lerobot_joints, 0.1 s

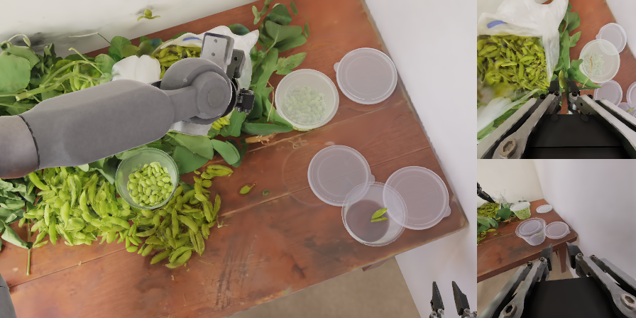R joints -132 70 45 122 26 8 1, 232 -338 116, 87 0 -49, 0 -100 0, 30. L joints -24 -69 83 -82 -134 22 -40, 574 -3 117, 34 -21 -92, -27 -96 12, 11. Camera 103 6 1284, 29 -1 -96, -2 -100 0
{"right_j1.pos": -132.5, "right_j2.pos": 69.7, "right_j3.pos": 44.7, "right_j4.pos": 122.2, "right_j5.pos": 25.6, "right_j6.pos": 8.4, "right_j7.pos": 0.6, "right_grip.pos": 34, "left_j1.pos": -24.3, "left_j2.pos": -69.1, "left_j3.pos": 82.7, "left_j4.pos": -82.2, "left_j5.pos": -134.0, "left_j6.pos": 22.4, "left_j7.pos": -39.9, "left_grip.pos": 12}

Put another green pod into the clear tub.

{"right_j1.pos": -132.5, "right_j2.pos": 69.7, "right_j3.pos": 44.7, "right_j4.pos": 122.2, "right_j5.pos": 25.6, "right_j6.pos": 8.4, "right_j7.pos": 0.6, "right_grip.pos": 34, "left_j1.pos": -24.8, "left_j2.pos": -69.4, "left_j3.pos": 82.6, "left_j4.pos": -84.8, "left_j5.pos": -133.2, "left_j6.pos": 21.3, "left_j7.pos": -40.7, "left_grip.pos": 8}
